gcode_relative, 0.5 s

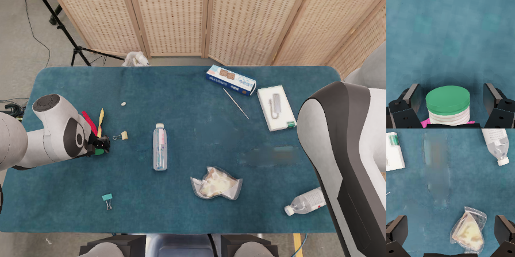R 328 -331 368, 0 -2 -100, -100 0 0, 85. L 389 324 24, -14 -3 -99, -23 97 0, 62. Camera 155 -54 870, 36 0 -93, 0 -100 -1

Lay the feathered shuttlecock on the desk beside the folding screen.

T2 G91 G1 X-0.3 Y0.1 Z68.7 A-0.3 B0.3 C0.0 S85.0
